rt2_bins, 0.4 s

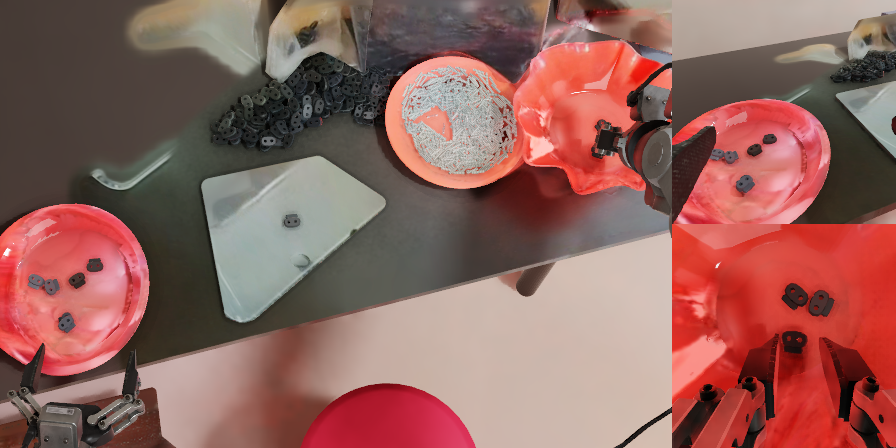R 676 -447 50, 42 1 -91, -25 -96 -12, 29. L 419 218 146, 95 -12 -28, -12 -99 1, 100. Camera 147 -53 1376, 31 -2 -95, -5 -100 0

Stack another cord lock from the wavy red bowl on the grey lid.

0 129 129 129 128 128 127 181 128 128 128 128 128 128 0
